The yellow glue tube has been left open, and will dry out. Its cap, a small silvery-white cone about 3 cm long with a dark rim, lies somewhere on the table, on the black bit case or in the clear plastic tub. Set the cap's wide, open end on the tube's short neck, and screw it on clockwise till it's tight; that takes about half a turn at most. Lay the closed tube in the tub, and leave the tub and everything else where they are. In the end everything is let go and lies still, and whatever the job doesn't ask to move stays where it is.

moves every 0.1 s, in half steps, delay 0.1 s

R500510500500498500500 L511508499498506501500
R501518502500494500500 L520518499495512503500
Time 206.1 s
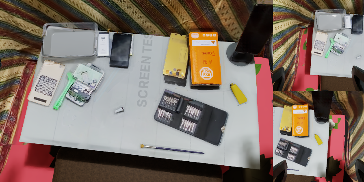C574 R576589285499589546600501500098 L430589286501588547600499500098

R498542505499488498491 L545540496490526507489
R497554508502482499491 L562558494486536512489
R497570513504474498487 L582574491483550515482
R497578517506470499491 L590580489482556518487
R495582522508466498486 L595584489481560520481
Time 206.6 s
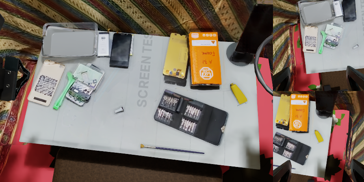C574 R576602284495592540600502507084 L443600285507593536597501478079

R495582527508464498491 L596586491481562520487
R496580529511462499487 L596592495481562520482
R497582530511462499491 L594598496479562521488
R497588530511462499486 L594598496479564521481
R495592531508462498491 L594596496478564520487
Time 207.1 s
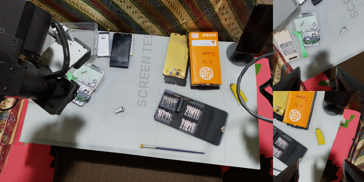C574 R576624286487592536596502528060 L467620282508598516575504435046

R495590531508466498490 L591596495478562520483
R495586531509468500494 L588598492478560520489
R493580530509476500495 L570600492481552516489
R493576530509482500500 L555598493486542512494
R492566529510488502500 L529590495493528508500
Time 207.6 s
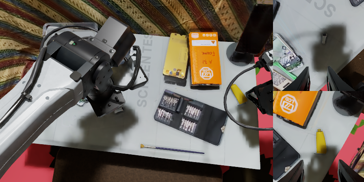C574 R576641288483593533591502542049 L484638281502600502548501412026

R491556527508492503500 L513584496496516504500
R489540523508494503500 L501566497497510504500
R487528520508494503500 L500548500499506503500
R488514512506496504500 L499528498
R488508508502496504500 L497518495
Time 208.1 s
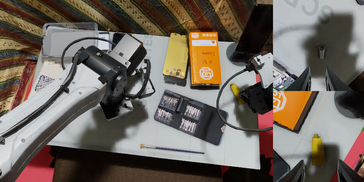C574 R576651292483592536590499544048 L487652281501600501541500409024

R488506504 L494512492496504504500
R487506500498496505500 L492512488494504505500
R489504501 L491512487494504505500
R489504501 L490512485492502506500
R489502501 L491510487494502505500
